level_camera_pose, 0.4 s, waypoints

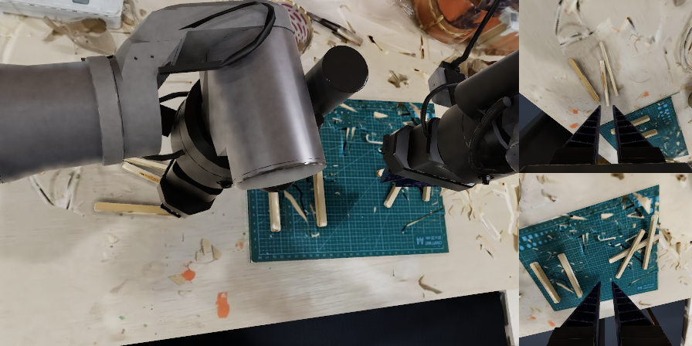R 406 639 158, 2 100 5, 99 -1 -17, 21. L 133 638 139, -1 100 1, 43 0 90, 23. Camera 703, 32 92 22, 95 -33 0
R601660290502600505599499483021 L533659285499600501543500590023

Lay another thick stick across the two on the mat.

R602660290502600505599499483023 L533659285499600501535500594023
